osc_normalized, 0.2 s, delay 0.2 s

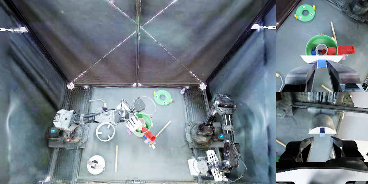R -222 -393 205, -2 25 -97, -100 -9 -1, 38. L 13 17 405, 26 -41 -87, -84 -55 1, 14. Camera -248 10 1228, 45 -1 -89, 0 -100 1

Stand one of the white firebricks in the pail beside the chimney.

[0.000, 0.000, 0.000, 0.000, 0.000, 0.000, -0.23, 0.001, -0.004, -0.134, 0.000, 0.000, 0.000, 1.00]
